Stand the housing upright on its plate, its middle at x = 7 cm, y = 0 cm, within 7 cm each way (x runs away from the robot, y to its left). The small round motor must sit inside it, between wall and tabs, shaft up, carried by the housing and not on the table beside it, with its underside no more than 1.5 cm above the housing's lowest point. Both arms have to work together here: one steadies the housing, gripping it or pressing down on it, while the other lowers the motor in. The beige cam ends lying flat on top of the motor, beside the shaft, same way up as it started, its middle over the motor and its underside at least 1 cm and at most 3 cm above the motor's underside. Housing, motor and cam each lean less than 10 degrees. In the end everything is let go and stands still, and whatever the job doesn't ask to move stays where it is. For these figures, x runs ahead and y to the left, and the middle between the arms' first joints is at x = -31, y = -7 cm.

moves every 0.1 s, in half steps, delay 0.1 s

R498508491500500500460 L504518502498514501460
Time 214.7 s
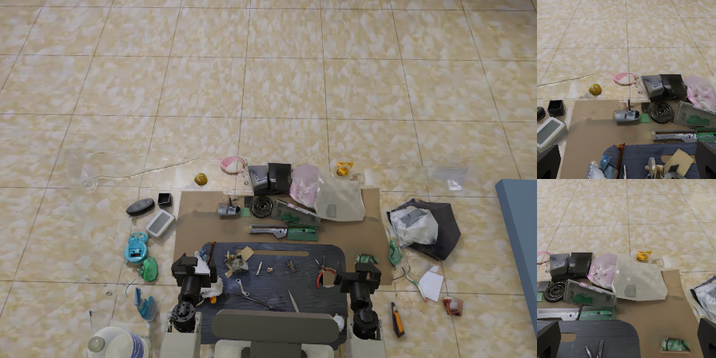C561 R564803344504536593600501495089e549791185 L441801349505535593600499495089e438790190

R495518481497498500460 L508538501498530504460
R492534465497498500460 L507548502498538507460
R491548451494496499474 L497552503496536508472
R489560442493496501491e520468442 L501546504498536507488
R488562438493496501500e522468444 L504544505498536507500
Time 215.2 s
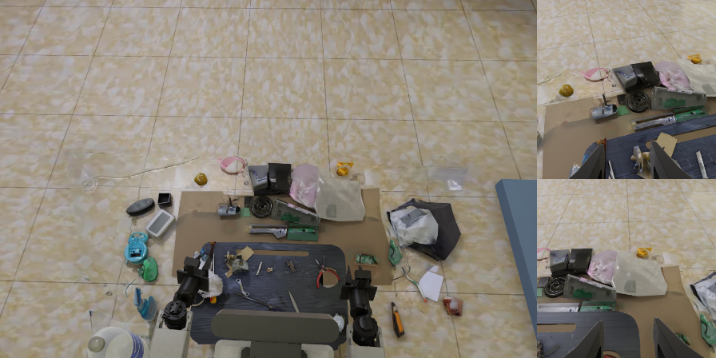C561 R563808338503536593600501496031e550788180 L444810350528537588595500470028e424790193

R490542456 L498530504499524506500
R493542457496496498500 L500530503499524506500
R489544452496496498500 L508538501498530504500
R491536461 L506528501498524504500
R489546452493496501500 L494532505498522507500
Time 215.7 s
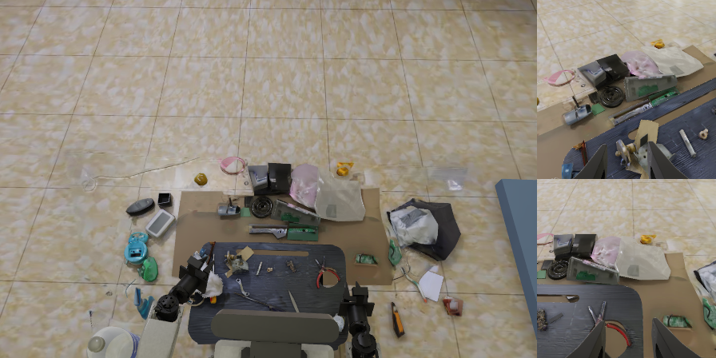C561 R562818328502539592600500498030e553783171 L447819350548540578585502447027e410789200

R490548449494496499500 L500536503498530504500
R491536461 L504526502500524503500
R488544453494496499500 L492530506499522506500
R487548449496496501500 L501534504499530506500
R489536460 L503530500498524504500
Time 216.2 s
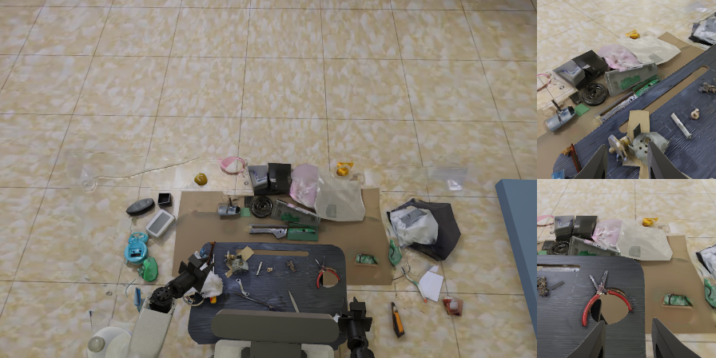C561 R561827319500541591600500500030e553778164 L449826351562541567572503431027e400788208

R488544453494496499500 L489528509499522506500
R487546449496494498500 L497532505499530506500
R489534460 L501530502498524504500
R491542453493496501500 L492528509499522506500
R487548449496496501500 L497532505499530506500
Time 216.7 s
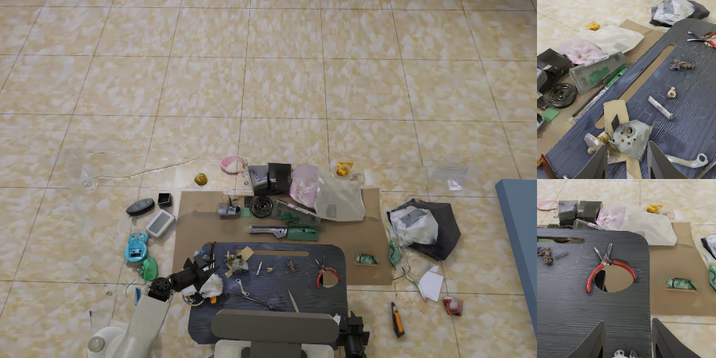C561 R559837309499544590600499502030e553774159 L451833352574544551555503417027e393787219

R489536460 L500530503499524506500
R489544452494496499500 L489526512501520504500
R489546448494496499500 L497532505501530504500
R489532460 L497532503498524504500
R487540459494496499500 L493526511499520506500
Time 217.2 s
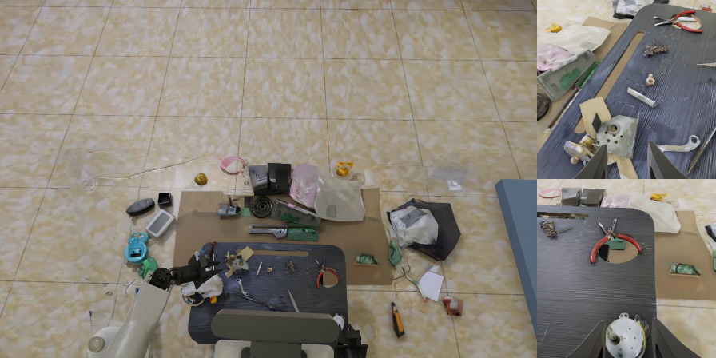C561 R558846300497546589600499504030e553771156 L453842351583547531534503406027e390786231

R487540462496496501500 L496524508501524504500
R487536464 L498530504498524504500
R492532481 L500526510500512503500
R493524498497496500500 L505524506500508503500
R493516508 L510524500500506503500
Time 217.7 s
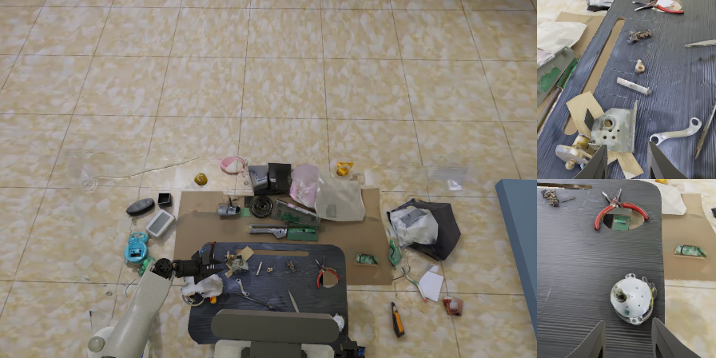C561 R557854294496548587600500505030e553769154 L454847353585549519520503402027e390787241

R493510511 L512522496
R493510508 L507516497500504500500
R492510506 L503516497
R494510505 L503516500501504502500
R494508505 L504514499501506502500
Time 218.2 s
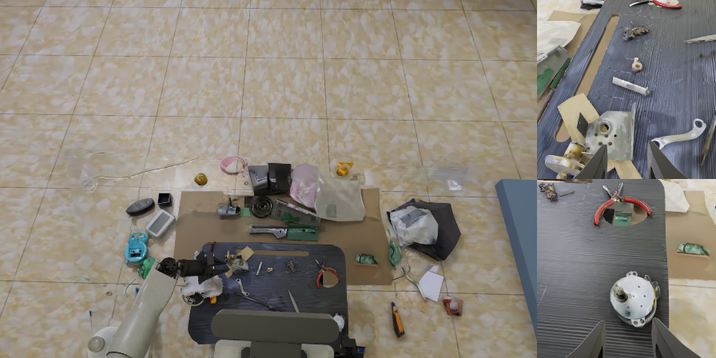C561 R557857296495549587600499506030e554772157 L457851354586549516517503401027e393788244

R493508503 L505514496
R493506501 L500510497
R494502499 L496506495
R494500499 L493504495
R493500498 L493504495
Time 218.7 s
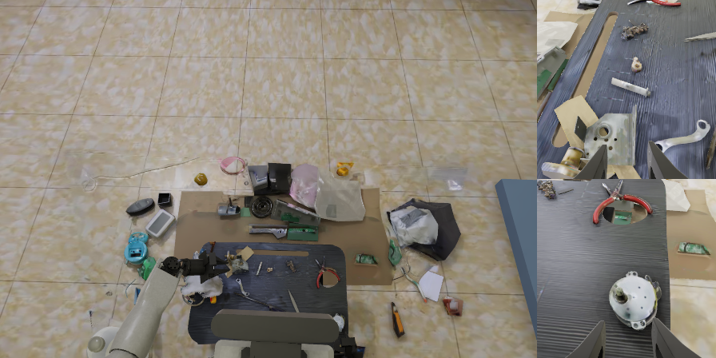C561 R557859297495549587600499506030e554773158 L459853354586549515515504401027e394789245

R496500498 L493504495
R496500498 L493504495
R495500497 L496504495
R496500498 L497502497
R496500498
R496500498
R496500498
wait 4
R495512517 L517516496
R490524536 L536530494500502500500
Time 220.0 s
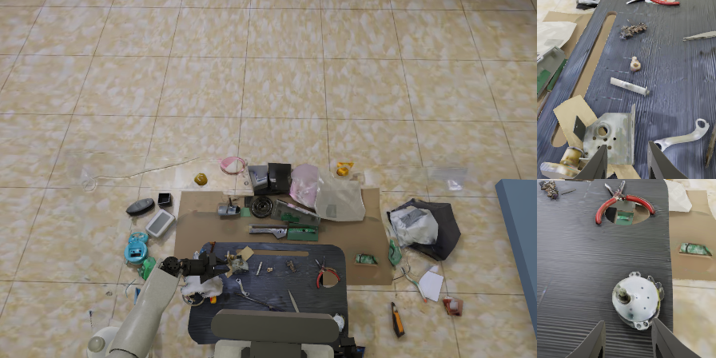C561 R556859297494549587600499507030e554773159 L459853354586549514514504401027e395789246

R489528547 L545536495
R492522550 L552530497497502497500
R495520542 L542522507
R497520538 L536516512
R500514523500502500470 L520508509503500500474
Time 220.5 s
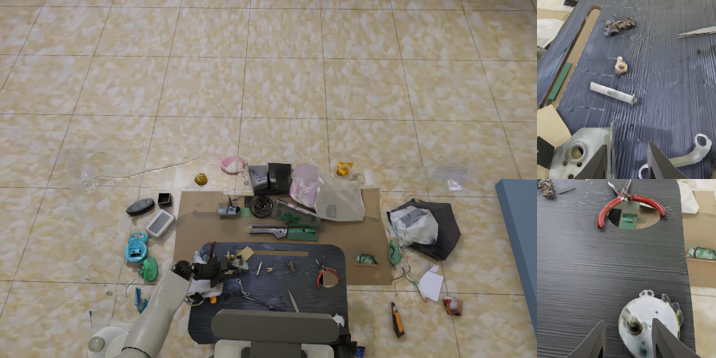C561 R553865306494548587600500507030e553779166 L468861352586549512512502401027e401791247

R500504510500502500470 L509502505500500500474
R500500500500502500484 L501500502500500500487
R500500497500500500492
R500502497500500500492
R502502499500502500492
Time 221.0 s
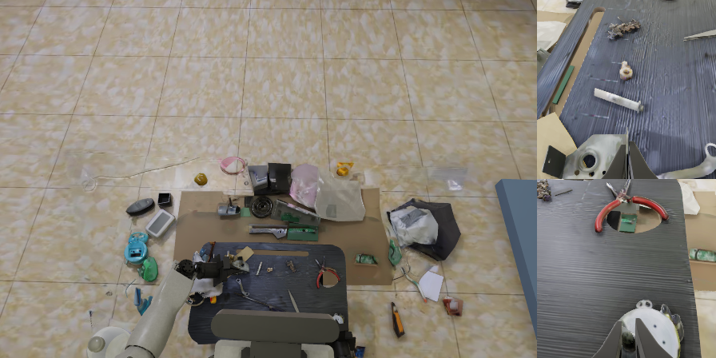C561 R553866309494548587600500507009e553781168 L470861353586549512512503401003e402792248

R499472498 L504488492
R496440501 L509476482
R483436508502486499492 L528468465500512500498
R471452515502472499492 L541472449500520500498
R483478511500478497492 L528482467500514500498
R493488516502478496492 L533492471500520500498
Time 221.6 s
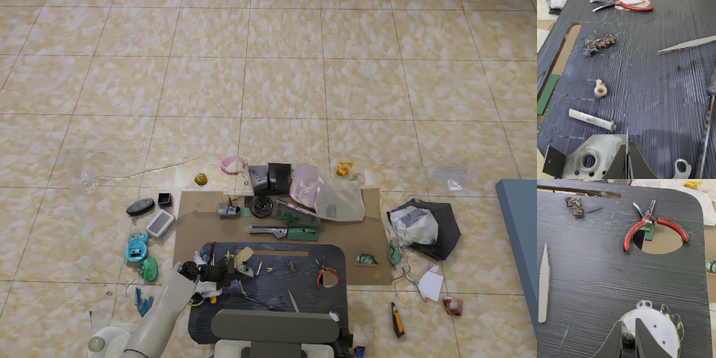C561 R548857309484549586598501518009e557779166 L475857346587550505504503400003e400792246

R478492520503468497492 L541500459500530500498
R465494523502460499492 L553502454502536499498
R477496526502462496492 L556500458500536497498
R477496526503462497492e580514548 L555500463500534497498
R473498524503460497492e577514554 L552500466502532499498
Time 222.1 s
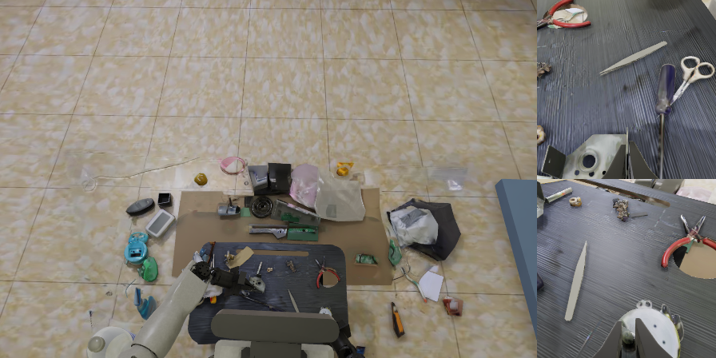C561 R541856312461549578589499545009e571782172 L485858334585550481477502403003e402792249

R472496525503460497492 L535506480502520499498
R476494527503462497492 L519514492502508499498
R475492530505462496492 L507522499
R474494529505462496492 L504524499
R474496529503462497492 L503514500
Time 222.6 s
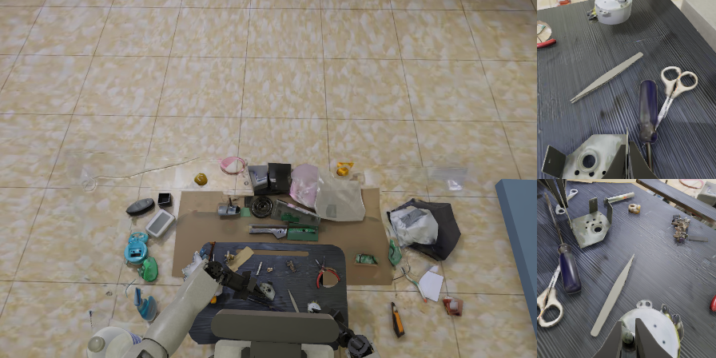C561 R532856316437549560568498573009e585785186 L492861329582549470464503407003e407793253

R474494531503462497492 L504506502
R474494531503462497492 L503504500
R475492533504464499492 L502504499
R475494533504464499492 L500504497
R474494531503462497492 L500504497
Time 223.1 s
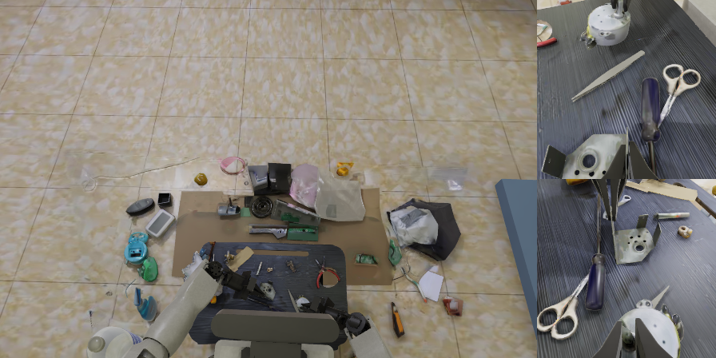C561 R523856319420549535540498592009e593789203 L492862330582549471464504407003e407793254

R472492533505462496492
R475492536506464498492
R473490537504464499492
R471492534503464500492
R465496536504466499492
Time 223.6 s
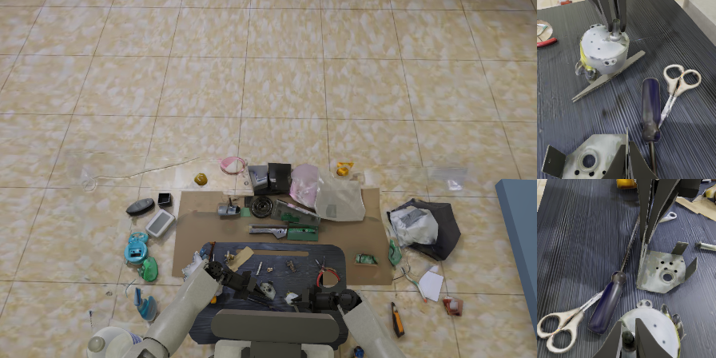C561 R515856323414550507506497600009e595792222 L492862330582549471464504407003e407793254

R460496537504472499492
R463496530503480500492
R469496525503490503492
R475502520
R479504512
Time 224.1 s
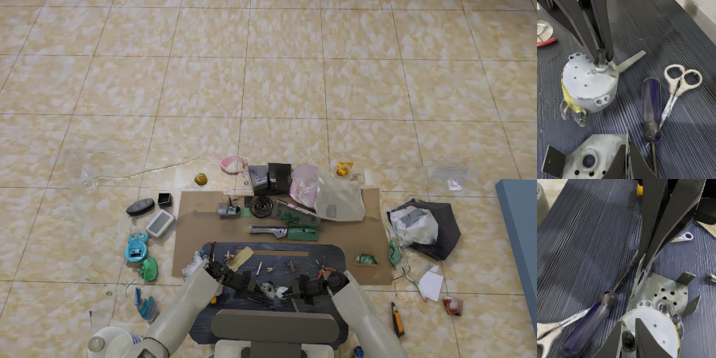C561 R507856329414551491487495599009e591794237 L492862330582549471464504407003e407793254

R481502508
R481502508
R483502511
R483500511
R483500511500498500492
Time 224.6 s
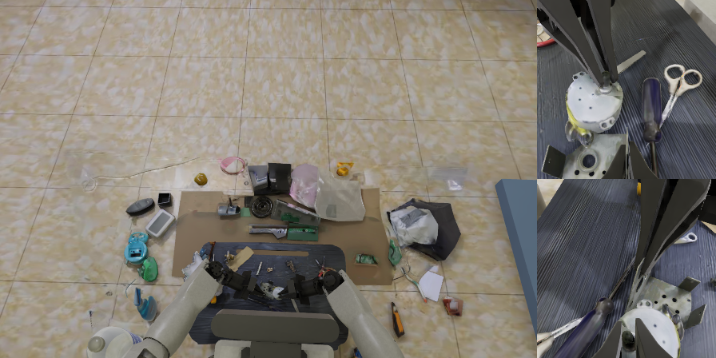C561 R504859329415551490486496599009e588795239 L492862330582549471464504407003e407793254

R488498507
R493494511
R498496507
R499496506
R499496506
R499496506
R498496504
R500498503
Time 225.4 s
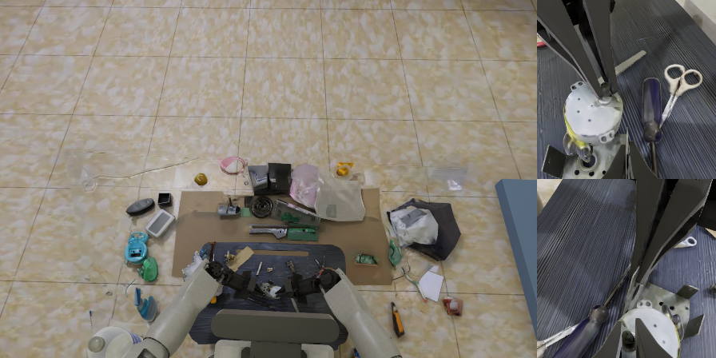C561 R502859330415551489485496599009e586795241 L492862330582549471465504407003e407793254

hold
hold
R486506508
R476512512
R476508512
R478508505
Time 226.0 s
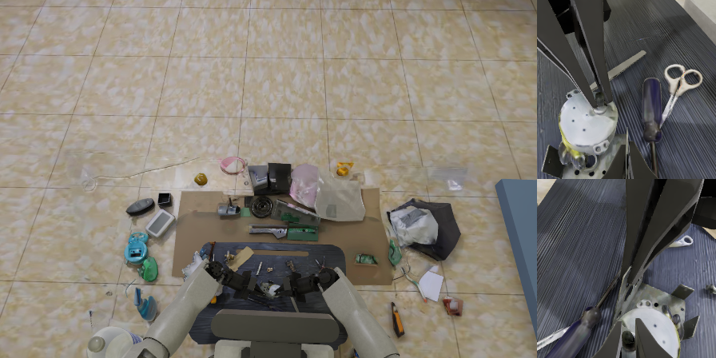C561 R500860331415551489486497599009e584795242 L492862330582549471465504407003e407793254

R484510505
R485512507
R488508504
R490510503
R491512502
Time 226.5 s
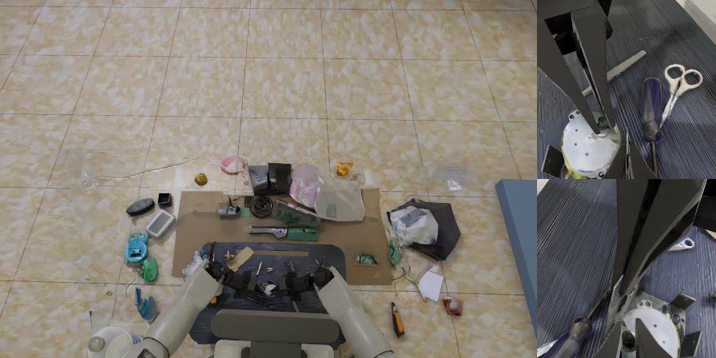C561 R497863332415551489485497599009e581796244 L492862330582549471465504407003e407793254

R491512502
R494510502
R496504501
R498502501
hold
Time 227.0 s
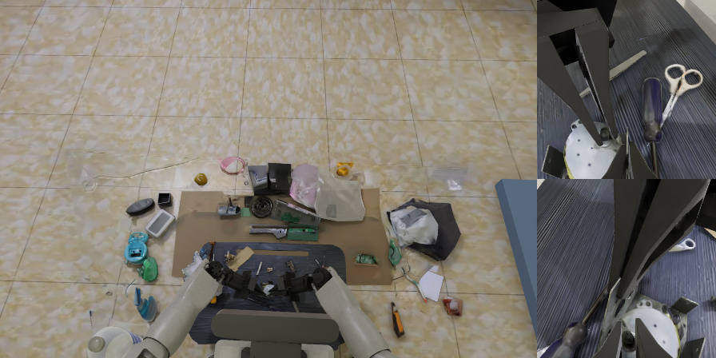C561 R496864332415551489485496599009e580796245 L492862330582549471465504407003e407793254

hold
R498500501501500502514
R500502500501502502509
R500502500500502500507
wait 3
R514486499
R531470500
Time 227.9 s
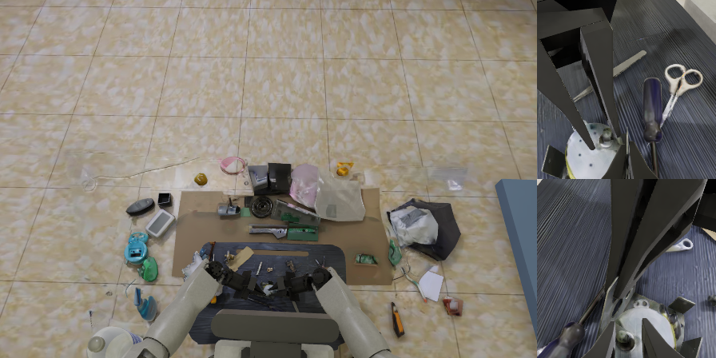C561 R496864333414550490486495599017e580796245 L492862330582549471465504407003e407793254

R549454507 L500500500500502500514
R565454507 L498500501500500500513
R547472501 L501498502502500499511
R544472498 L507490502
R546460496 L507490502
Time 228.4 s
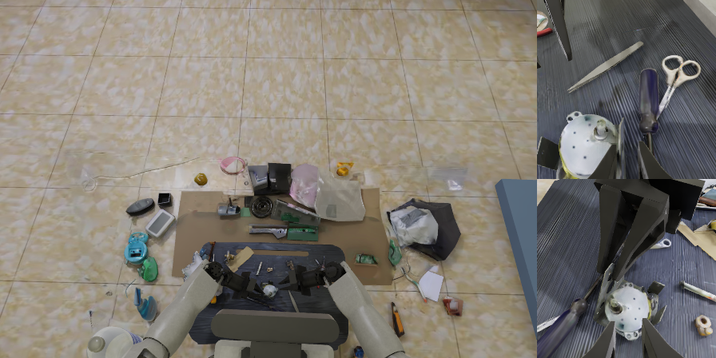C561 R506854336414550491487494599017e588794243 L491864330581551471464503407014e407793254

R544460498 L505490503
R562456507 L496466508
R568446504 L482444512
R547462501 L480448526501492507522
R524490498 L477468544501482517522
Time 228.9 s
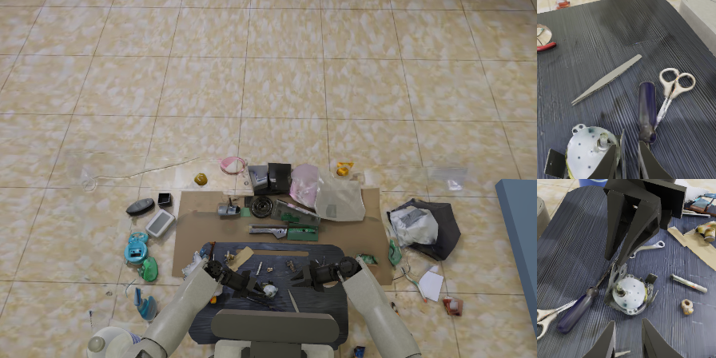C561 R517842337414550491487494599017e596791241 L491858330581550471464503407019e406793253

R502506493 L491488549503478523513
R495506491 L503498549503478526500
R500502497 L509500549503478526500
L513498551504478525500
L513496554504476525500
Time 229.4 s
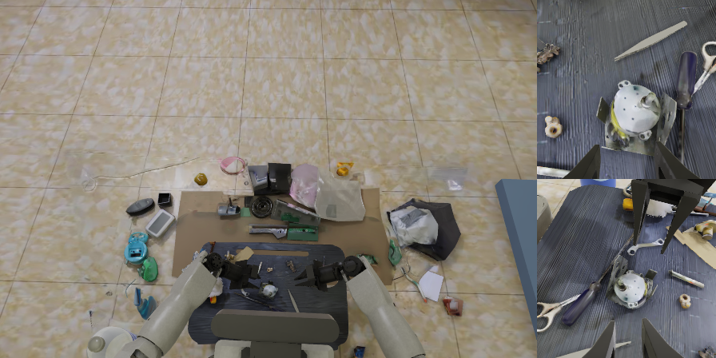C561 R518841336414550491486495599017e598790241 L487858341571569486483498401036e403792254

L511498552503476526500
L515498550503478523500
L515498547504480520500
L514494533503486513500
L514502520502494506500
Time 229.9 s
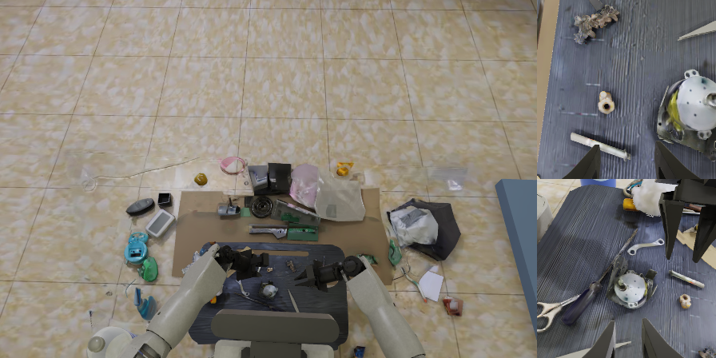C561 R518841336414550491486495599017e598790241 L488860353556583500503499400036e408793258

L514510511500496503500
L513514507
L513512507
L513508507501498502500
L510508510
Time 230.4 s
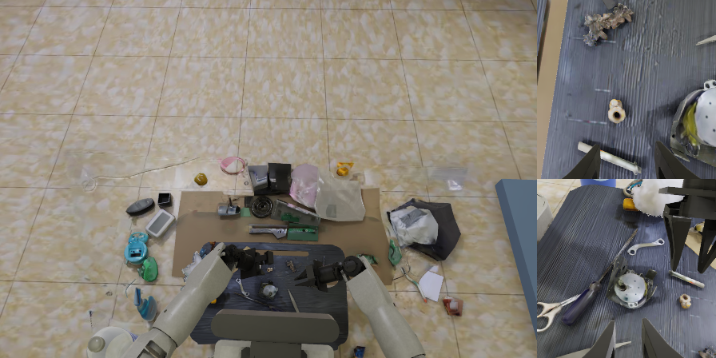C561 R518841336414550491486495599017e598790241 L490863355553585502506499400036e411793260

L512508508
L511506507
L507500505
L507496505
L505496503
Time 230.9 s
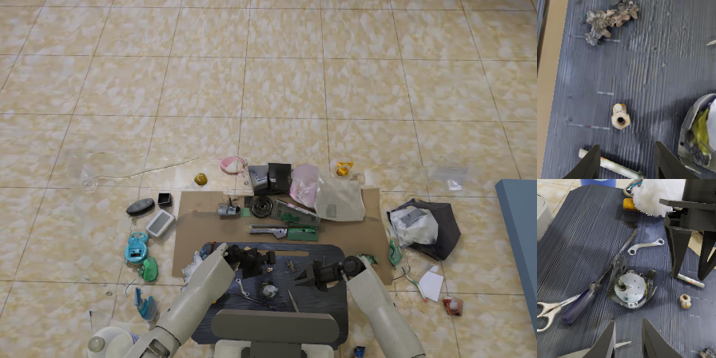C561 R518841336414550491486495599017e598790241 L492865355552586503507499400036e414794261

L505494503
L505494503
L505496503
L505496503
L505494503
L504494502
L505494503
L504496502
L504496502
L505494503
L515510506500498500500
L528526509
L533532506
L534526504
L523520507
L516518507
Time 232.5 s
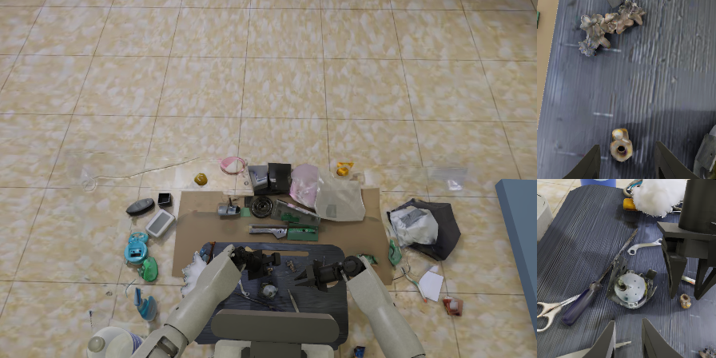C561 R518841336414550491486495599017e598790241 L496872356551586503507499400036e419795263

L511508507502500499464
L508500504502500499464
L507498499500500497479
L506496501500500497487
L506496501500500497487
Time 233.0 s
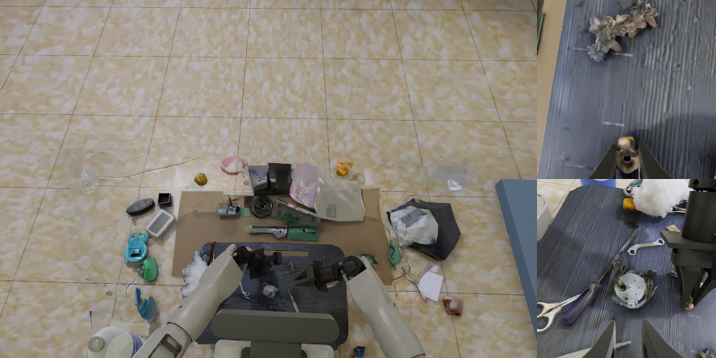C561 R518841336414550491486495599017e598790241 L497874358551586505508501400014e420795264

L504496499499500498487
L499472498
L492444499
L486428489502510499490
L475430482502518499490
L471452470502526499490
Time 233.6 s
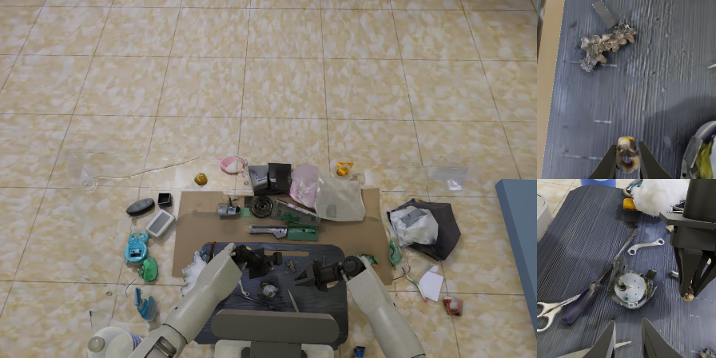C561 R518841336414550491486495599017e598790241 L497865355552586501503500400014e416794262

L474468462502532499490
L481476454500534500490
L480476457500534500490
L483476463502534499490
L484478474502528499490
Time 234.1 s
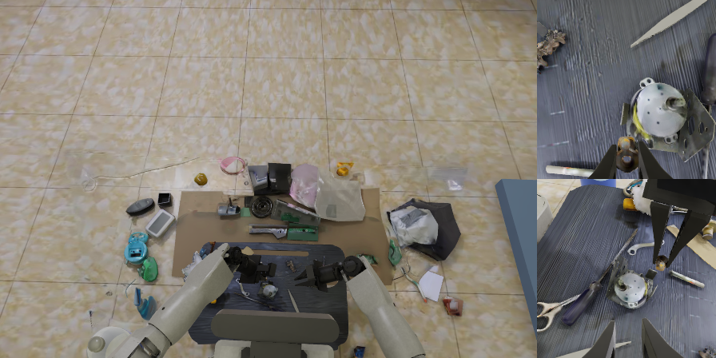C561 R518841336414550491486495599017e598790241 L492858344550585486475499403014e405790263

L486480480502522499490
L499494486502512499490
L505506491500506500490
L509510492
L511510494499504498490
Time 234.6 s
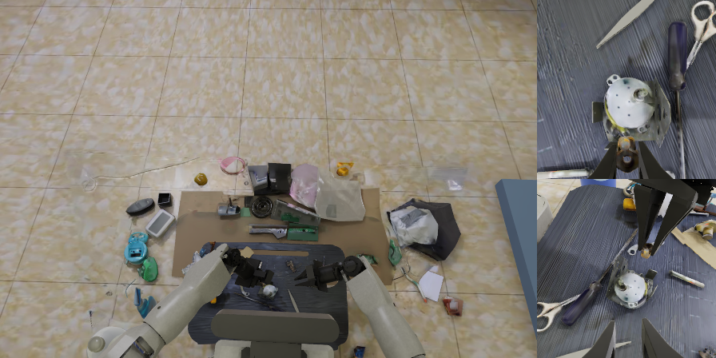C561 R518841336414550491486495599017e598790241 L489857339547586480462500408014e401788264

L512508496
L512508496502504499490
L509506495
L509500498
L506498501
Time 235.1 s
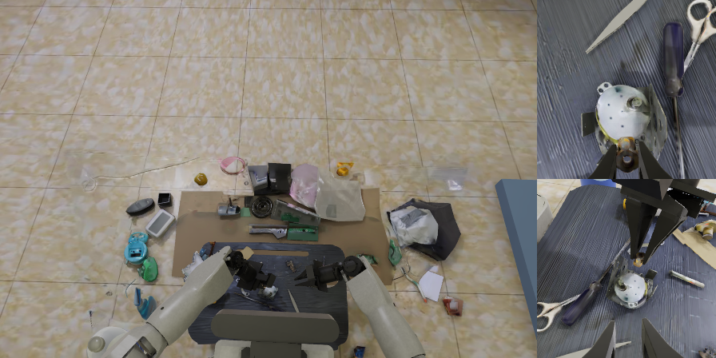C561 R518841336414550491486495599017e598790241 L491860337547586479459500409014e403789264

L504496502
L504496502
L504496502
L504496502
L504496502
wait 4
L507510499
L513520497
L516524497
L515520496
L509512498
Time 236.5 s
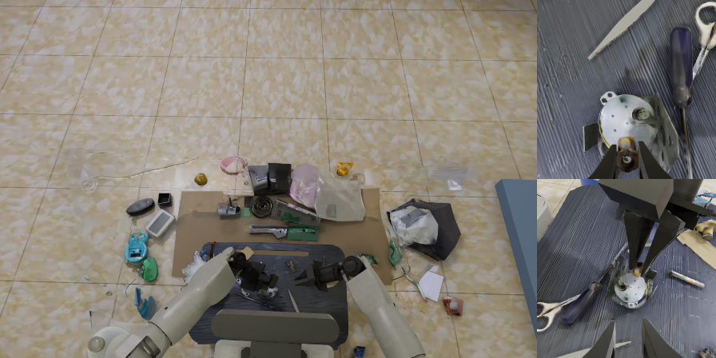C561 R518841336414550491486495599017e598790241 L494863337547586479459500409014e405790264

L503508500
L503512500
L504516499
L506518495
L506512495
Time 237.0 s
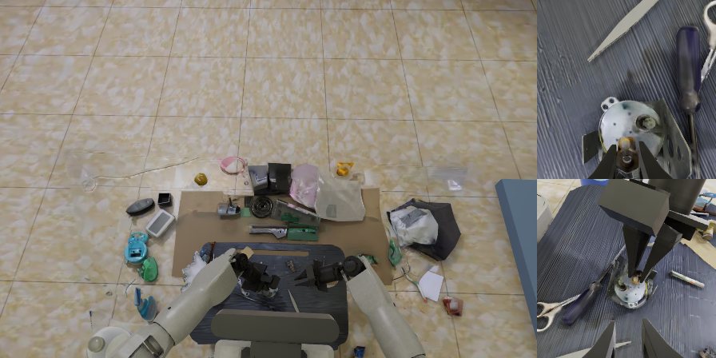C561 R518841336414550491486495599017e598790241 L495866337547586479459500409014e407791264

L502506499
hold
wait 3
L500500500500500500514
L500500500500500500508
L500500500500500500506
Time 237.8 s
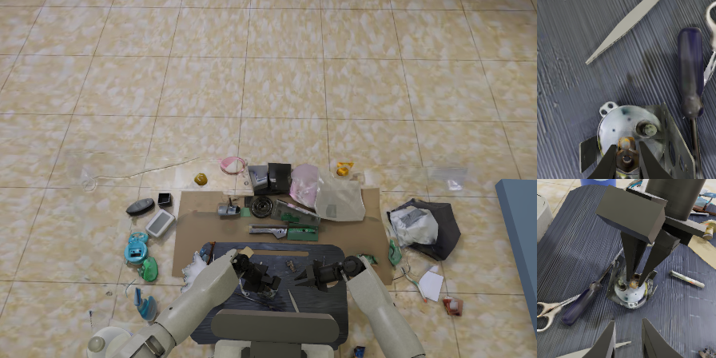C561 R518841336414550491486495599017e598790241 L496867337547586479459500409019e408791264

hold
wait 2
L494484502
L488466504
L482452507
L473446511
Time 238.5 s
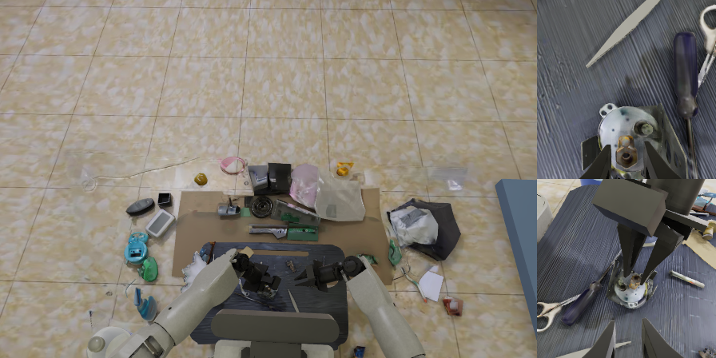C561 R518841336414550491486495599017e598790241 L495863337547585479458501409021e406790264

L464438516
L460430517
L473452514
L486480508
hold
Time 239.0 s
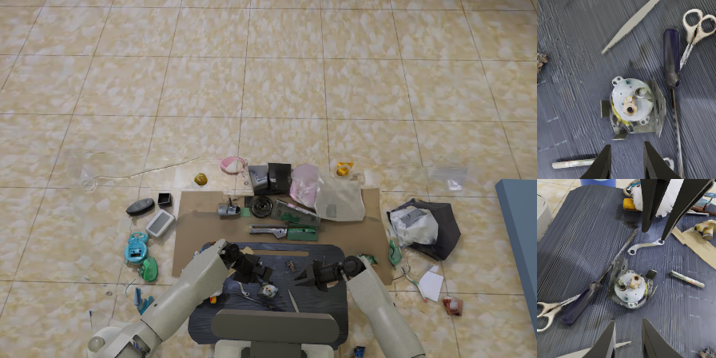C561 R518841336414550491486495599017e598790241 L488849341547586480459502409021e399787265

L502504493
L502504493
L501502494
L501502494
L501502494
L501502494
L502502496
hold
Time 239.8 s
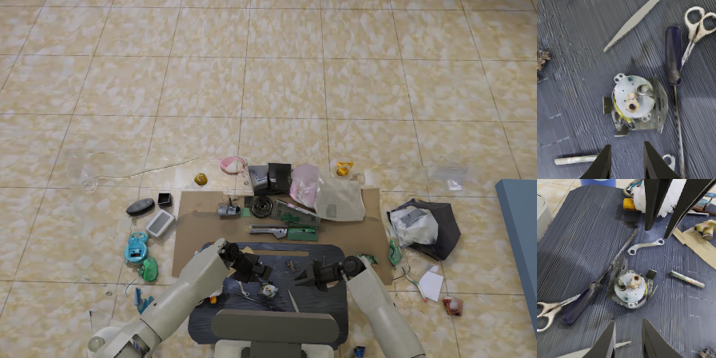C561 R518841336414550491486495599017e598790241 L488849341547586480459502409021e399787265

hold
hold
hold
hold
hold
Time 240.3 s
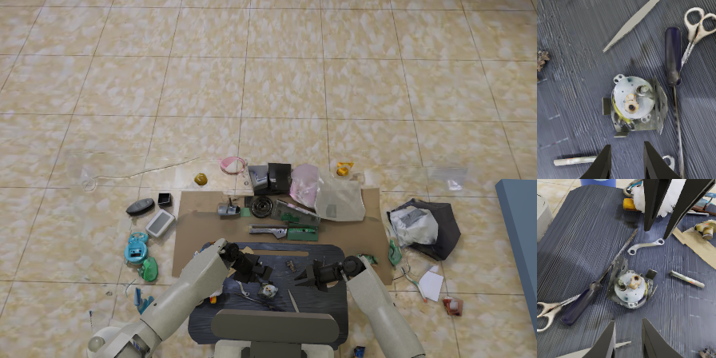C561 R518841336414550491486495599017e598790241 L488849341547586480459502409021e399787265

hold
hold
hold
hold
hold
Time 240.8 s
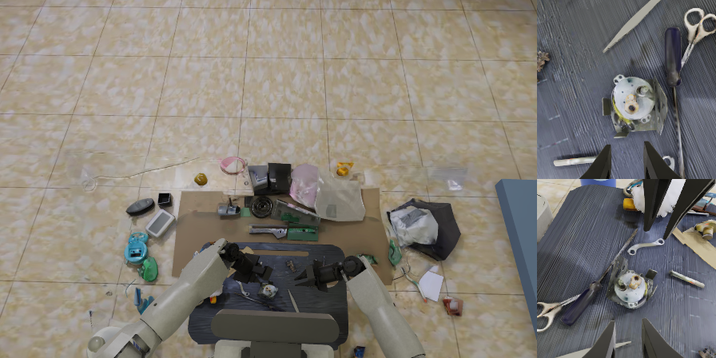C561 R518841336414550491486495599017e598790241 L488849341547586480459502409021e399787265

hold
hold
hold
hold
hold
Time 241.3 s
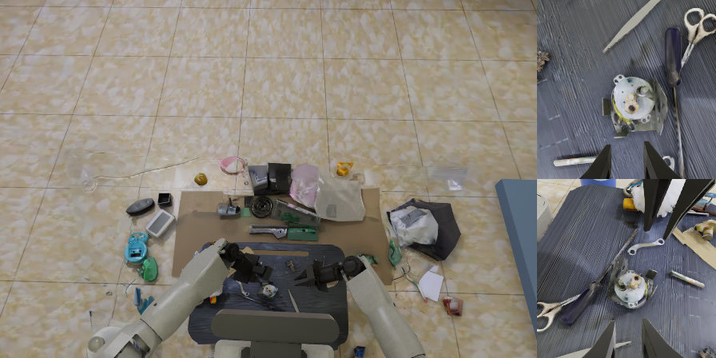C561 R518841336414550491486495599017e598790241 L488849341547586480459501409021e399787265

done
